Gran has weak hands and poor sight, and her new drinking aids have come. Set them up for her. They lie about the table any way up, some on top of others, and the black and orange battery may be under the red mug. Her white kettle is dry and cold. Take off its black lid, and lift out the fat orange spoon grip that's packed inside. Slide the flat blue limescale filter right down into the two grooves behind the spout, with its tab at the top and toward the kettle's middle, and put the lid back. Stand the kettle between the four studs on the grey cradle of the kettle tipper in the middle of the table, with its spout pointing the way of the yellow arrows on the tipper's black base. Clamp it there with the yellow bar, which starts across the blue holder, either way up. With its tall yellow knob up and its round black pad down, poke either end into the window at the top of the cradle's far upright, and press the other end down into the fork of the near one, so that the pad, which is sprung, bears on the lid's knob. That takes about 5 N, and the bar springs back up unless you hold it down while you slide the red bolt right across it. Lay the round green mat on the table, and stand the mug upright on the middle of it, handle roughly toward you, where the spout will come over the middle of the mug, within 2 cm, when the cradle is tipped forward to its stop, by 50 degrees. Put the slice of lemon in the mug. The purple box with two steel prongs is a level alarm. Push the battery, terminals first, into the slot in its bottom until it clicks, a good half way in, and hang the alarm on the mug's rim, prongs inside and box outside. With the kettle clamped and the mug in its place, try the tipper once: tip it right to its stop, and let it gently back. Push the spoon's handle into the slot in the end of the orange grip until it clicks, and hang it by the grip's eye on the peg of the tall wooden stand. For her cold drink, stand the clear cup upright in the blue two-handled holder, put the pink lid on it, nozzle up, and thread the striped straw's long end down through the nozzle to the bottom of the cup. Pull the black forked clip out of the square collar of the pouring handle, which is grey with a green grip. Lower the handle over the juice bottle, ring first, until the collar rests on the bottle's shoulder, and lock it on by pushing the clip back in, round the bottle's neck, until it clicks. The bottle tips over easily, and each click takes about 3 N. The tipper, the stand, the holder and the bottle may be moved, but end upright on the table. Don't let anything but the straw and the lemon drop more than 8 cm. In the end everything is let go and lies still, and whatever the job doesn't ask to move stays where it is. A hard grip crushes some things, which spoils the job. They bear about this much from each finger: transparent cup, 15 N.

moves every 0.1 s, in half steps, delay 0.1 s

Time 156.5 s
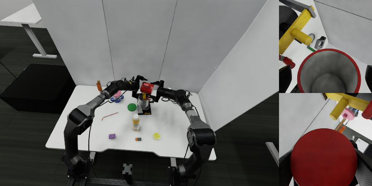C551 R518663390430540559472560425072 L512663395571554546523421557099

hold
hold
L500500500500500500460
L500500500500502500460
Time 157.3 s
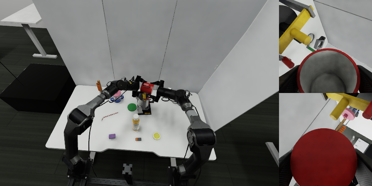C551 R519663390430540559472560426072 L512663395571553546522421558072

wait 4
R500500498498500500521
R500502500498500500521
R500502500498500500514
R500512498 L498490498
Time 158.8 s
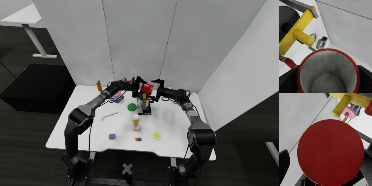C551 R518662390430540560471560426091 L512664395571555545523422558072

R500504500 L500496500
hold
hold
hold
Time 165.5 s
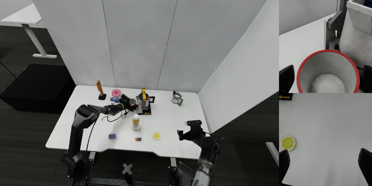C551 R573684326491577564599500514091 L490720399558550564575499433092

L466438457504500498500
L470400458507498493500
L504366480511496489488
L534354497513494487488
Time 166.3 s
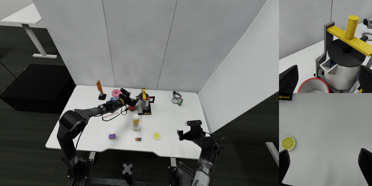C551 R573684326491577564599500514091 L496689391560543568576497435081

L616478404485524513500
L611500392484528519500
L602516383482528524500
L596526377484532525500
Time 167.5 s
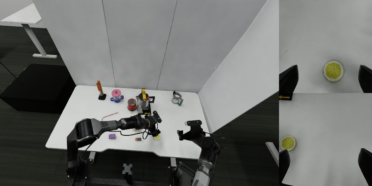C551 R573684326491577564599500514091 L532703336555580522537500407081

L497626484494510519500
L516600499497506508500
L520556504
L516522505
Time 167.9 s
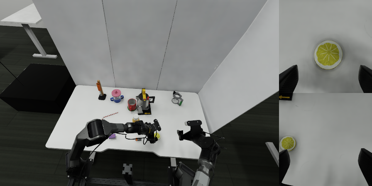C551 R573684326491577564599500514091 L530724332546588515532500405081

L514500505
L512494505
L512496505
L510498505
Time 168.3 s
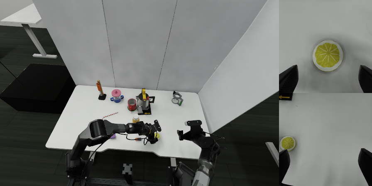C551 R573684326491577564599500514091 L530725333546588515532500405081

L508498503
L504502502
hold
hold
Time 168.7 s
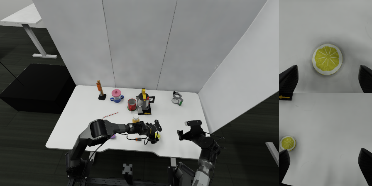C551 R573684326491577564599500514091 L532725333547587515532499405081

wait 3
L510518503
L521536508
L527548510
L527552510
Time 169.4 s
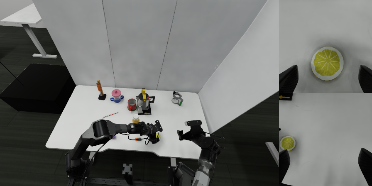C551 R573684326491577564599500514091 L534729334547587515531499405081

L523538508
L517526507
L510512503
L504504504
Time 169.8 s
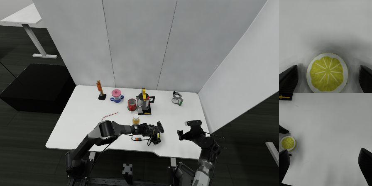C551 R573684326491577564599500514091 L537735335547587515531499405081

hold
hold
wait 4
L500500500500498500462
L500500500500498500462
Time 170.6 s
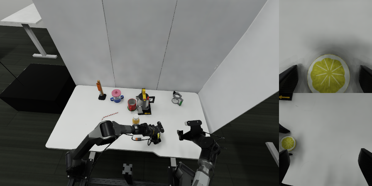C551 R573684326491577564599500514091 L538736335547587515532499405074

L500500500500500500477
L500500500500500500487
L500500500500500500487
L500500500500500500487
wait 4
L500476500
L500452502
L507408507499498490490
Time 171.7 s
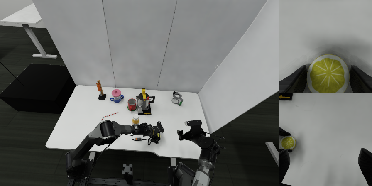C551 R573684326491577564599500514091 L538735335547587515532499405056

L513368513500496482490
L516344519500494474490
L512336523499494470490
L490348541498492474490
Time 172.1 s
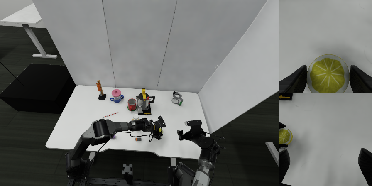C551 R573684326491577564599500514091 L541716338555581517534497406056

L471360557498490478490
L437402580497488490490
L414438594498486500490
L396476599497486508490
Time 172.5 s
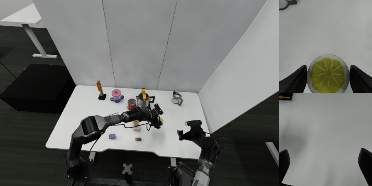C551 R573684326491577564599500514091 L536696349563575521539493408056

L388498596495486514490
L379510587493486517490
L374516579491486517490
L372518573491488517490
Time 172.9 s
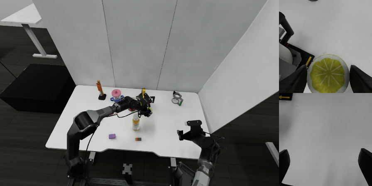C551 R573684326491577564599500514091 L517695368555579526549495413056

L370518570489488517490
L376522575491490515490
L384526580491492515490
L427536587495498510490
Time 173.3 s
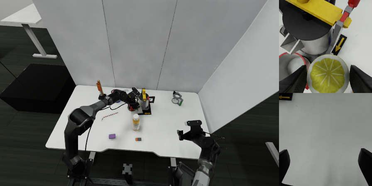C551 R573684326491577564599500514091 L496699383546585527556496417056

L465550587499502508490
L496556565501506506490
L510556541498506504490
L510534517498506502490
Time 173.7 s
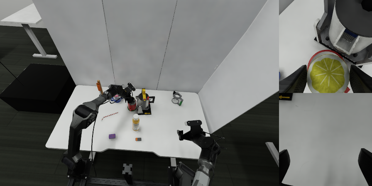C551 R573684326491577564599500514091 L488707398541586529557500418056

L506516503
L506502495
L505496494
L505498494
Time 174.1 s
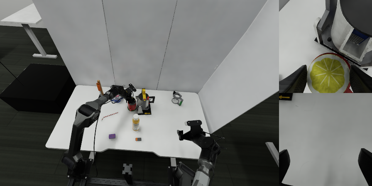C551 R573684326491577564599500514091 L489710399541587528555500417056

L505498494
L504498496
L502498496
hold
hold
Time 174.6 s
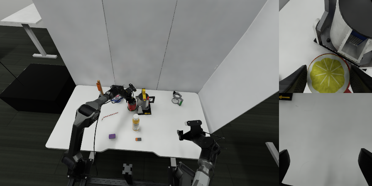C551 R573684326491577564599500514091 L489710399542587527555500417056

hold
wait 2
L498508500492492499490
L498518498486486497490
L500524498488486497490
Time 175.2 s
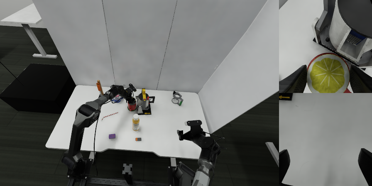C551 R573684326491577564599500514091 L490710399541587526556498417056

L500530498490490497490
L498522500494494499490
L498516502
L496510502
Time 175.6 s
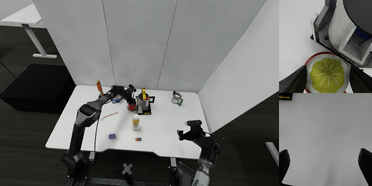C551 R573684326491577564599500514091 L490712398542588524559494420056

L498508502
L498508502
L498508502
L498508502
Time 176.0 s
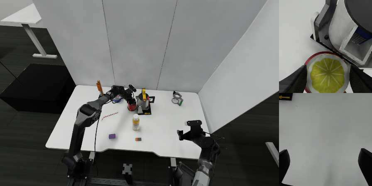C551 R573684326491577564599500514091 L490713398541588524560493420056

L498506502
L498502502502500500514
L498502502502500500511
L500502500500500500506
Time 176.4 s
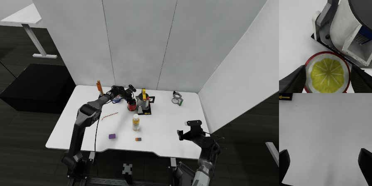C551 R573684326491577564599500514091 L490713398541588524560493421063

hold
hold
hold
hold
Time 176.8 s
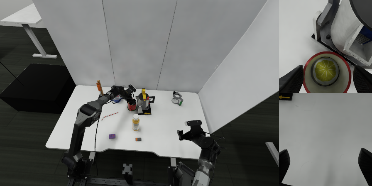C551 R573684326491577564599500514091 L490714399541588524560493421067

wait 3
R487508509495506516500 L489480493
R473516518489512535500 L481462486
R450526530479524558460 L459434469494490499500
R435538540468530575460 L442410457488478495500
R423544539459538582464 L431428444475454488480
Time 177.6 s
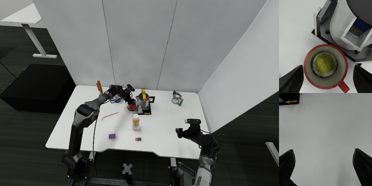C551 R568687328480578560598521505067 L486708395541588523562491422067

R421544539453542580483 L424454438462434483480
R417546533444546575494 L428482432454420480490
R416548527436546572500 L434496429452416480500
R413550520431546564500 L439500427454414482500
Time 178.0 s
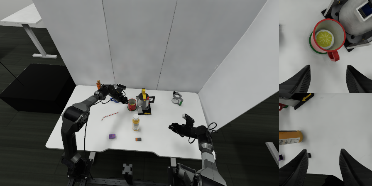C551 R554696333457578544576558472041 L475701385540589520584473453047

R413552514427546559500 L441502427454414482500
R412554506422548551500 L443504427456412484500
R412556500418548545500 L444506429458412484500
R411560492413548538500 L445508426459412486500
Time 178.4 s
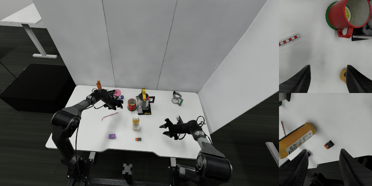C551 R539705334441576525543556430041 L465702372539591514591460507047

R410562486410546532500 L447510424459412486500
R410568478414544524500 L451512420459410488500
R409572474417540519500 L453516418459410488500
R418568481443528511500 L455520416459410490500
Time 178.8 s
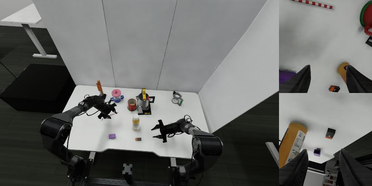C551 R525716331432573505514519403041 L457704359538592510572464559047

R429564486466516505500 L456522413459410490500
R455540494486508501500 L460526411459410491500
R477520494494502501500 L462530411459410491500
R491508491 L470538414461414493500
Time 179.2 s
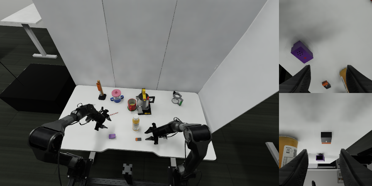C551 R515724330430572499502501400041 L450708344538592507531481593047

R495506488 L477546420463420493500
R495506488 L496556448476444496500
R495506488 L510562475488468499500
R497504490 L510542495498486500500
